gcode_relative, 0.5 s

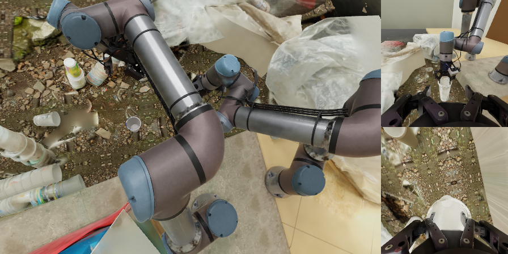R 508 108 240, 11 27 -96, -93 38 0, 67. L 571 262 462, -30 -73 -61, -93 37 2, 87. Camera 173 378 1125, 21 -24 -95, -33 -93 16

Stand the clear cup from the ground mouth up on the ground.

T1 G91 G1 X1.3 Y1.6 Z-11.8 A-5.0 B2.2 C0.1 S87.2
T2 G91 G1 X-0.1 Y0.4 Z-0.3 A0.0 B0.1 C0.0 S87.6
